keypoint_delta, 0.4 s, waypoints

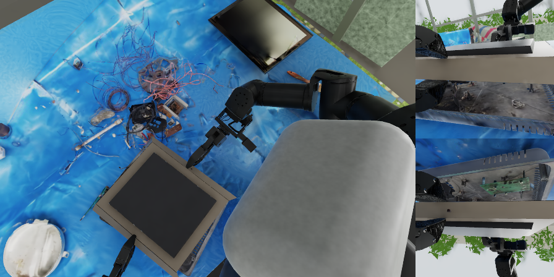R -63 826 174, -68 25 -69, -16 -97 -20, 27. L -236 814 -68, 32 33 89, -19 94 -28, 34. Camera 931, 0 95 32, 100 0 0

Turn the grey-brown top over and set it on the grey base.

R491493496503501499505510498 L505504496501493503499501500
